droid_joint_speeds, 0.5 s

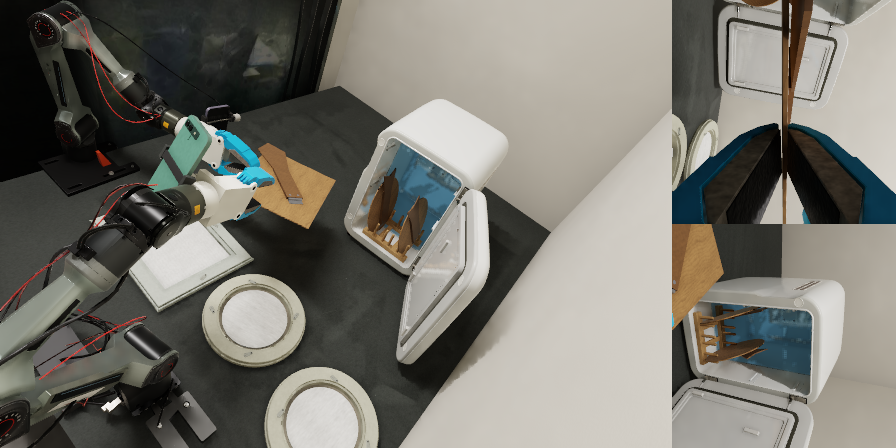R joints 11 39 -53 14 48 43, 253 -196 326, 79 43 -44, 43 14 89, 44. L joints 32 83 -37 26 -45 17, 323 -34 231, 54 -84 -1, 16 9 98, 3. Camera -44 -707 863, 52 50 -69, 83 -50 27

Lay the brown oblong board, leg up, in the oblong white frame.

[0.56, 0.42, -0.39, -0.49, 0.15, 1.24, 0.64, 0.00, -0.01, 0.00, 0.01, 0.02, 0.65, 1.00]
